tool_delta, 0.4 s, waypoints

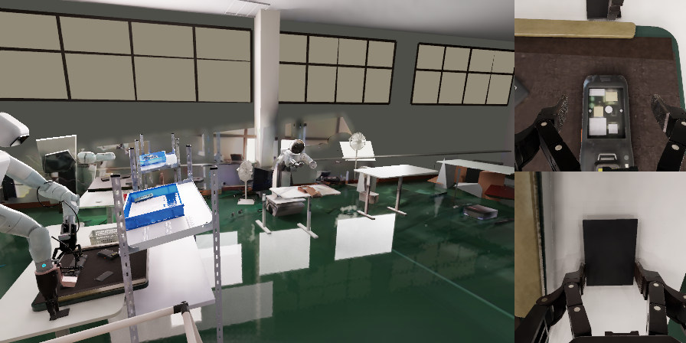R -959 928 1074, 3 100 1, 46 0 -89, 52. L -1040 819 1289, 29 74 -61, -90 0 -43, 84. Camera 938, 0 21 98, 100 0 0

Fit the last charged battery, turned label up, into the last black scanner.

R494450380541507514487 L505503488498505493501
